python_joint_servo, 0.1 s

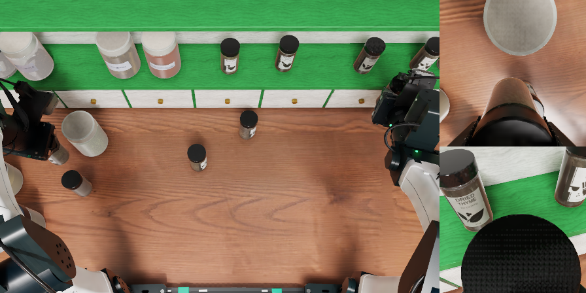R joints -14 88 46 14 -4 2, 435 -356 180, 87 -18 -46, -20 -98 0, 42. L joints 28 97 88 -73 10 40, 308 394 193, 21 -7 -98, -22 -97 3, 44. Camera 31 32 906, 36 0 -93, 0 -100 0
right.servo_j([-0.246, 1.540, 0.808, 0.251, -0.078, 0.037])
right.gripper.move(0.042)
left.servo_j([0.487, 1.694, 1.543, -1.270, 0.174, 0.699])
left.gripper.move(0.044)

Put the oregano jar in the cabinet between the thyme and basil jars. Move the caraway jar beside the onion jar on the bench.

right.servo_j([-0.313, 1.578, 0.937, 0.166, -0.239, -0.043])
right.gripper.move(0.032)
left.servo_j([0.406, 1.585, 1.479, -1.258, 0.121, 0.421])
left.gripper.move(0.032)
